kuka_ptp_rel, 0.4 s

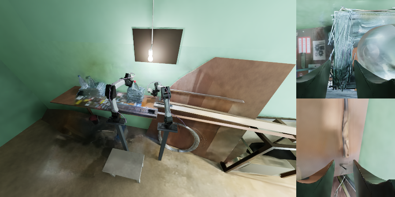R joints 21 125 100 -35 -18 -73, 493 -103 78, 34 46 -82, 91 4 40, 31. L joints -12 93 86 -32 -11 5, 447 251 245, 79 3 -61, -11 -97 -20, 39. Camera -632 -168 934, 77 11 -63, 14 -99 0

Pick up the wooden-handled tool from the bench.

R: PTP_REL {A1 -0.02, A2 -0.02, A3 -0.06, A4 0.10, A5 -0.01, A6 0.00}
R: GRIP(30.0)
L: GRIP(38.5)
